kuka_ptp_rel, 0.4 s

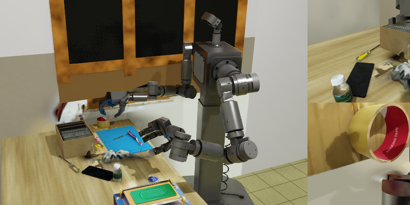R joints -89 94 -128 97 97 32 63, 579 -235 90, 27 4 -96, -88 40 -23, 52, tips -59 -61 140, -72 -120 139, -48 -139 137, -6 -90 64. L joints -82 -54 -121 104 -115 -101 -41, 401 352 169, 79 19 -59, 33 -94 13, 103, tips -60 58 143, -83 172 130, -62 199 127, -11 105 32. Camera 530 1773 889, -10 -93 -34, -99 11 0

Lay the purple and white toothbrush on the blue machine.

R: GRIP(54.2)
L: PTP_REL {A1 -0.91, A2 -3.41, A3 2.14, A4 3.04, A5 2.98, A6 4.50, A7 -6.86}
L: GRIP(98.8)
L: SET_thumb({thumb_x 0.3, thumb_y 2.8, thumb_z -1.1})
L: SET_index({index_x 2.6, index_y -4.6, index_z 0.2})
L: SET_middle({middle_x 2.5, middle_y -4.4, middle_z 1.1})
